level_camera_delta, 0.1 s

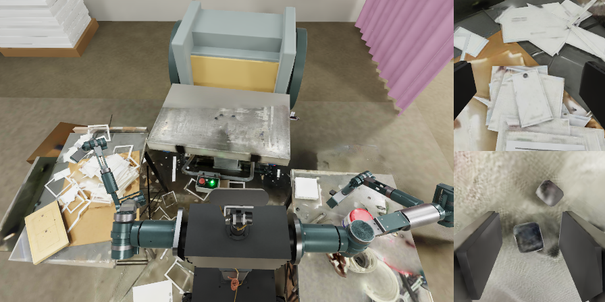R 595 1305 479, -1 100 1, 83 0 56, 38. L -844 1139 728, -57 75 35, 52 0 85, 73. Camera 1320, -1 84 54, 100 1 0

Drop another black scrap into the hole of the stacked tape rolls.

R500500500500500500497 L500500500500500500501
